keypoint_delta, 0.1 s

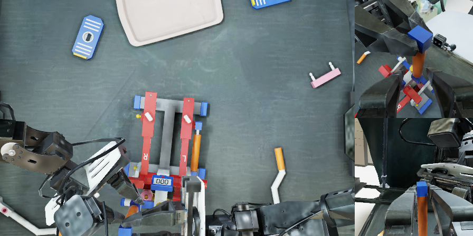R -62 581 -145, -98 -20 -1, 2 -14 99, 12. L -67 641 -125, 62 56 -55, -72 14 -68, 32. Camera 871, 2 100 3, 100 -2 0

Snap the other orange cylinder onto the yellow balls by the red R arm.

R500500500500498512500502488 L503502496500499501495500494
